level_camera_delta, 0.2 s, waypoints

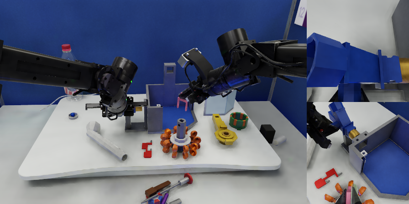R 81 293 574, -67 57 48, 59 1 81, 4. L -104 384 638, -4 70 71, 100 0 6, 22. Camera 465, 0 48 88, 100 0 0

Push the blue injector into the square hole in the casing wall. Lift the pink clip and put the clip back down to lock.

R500500500500500499496 L507500499500500500478
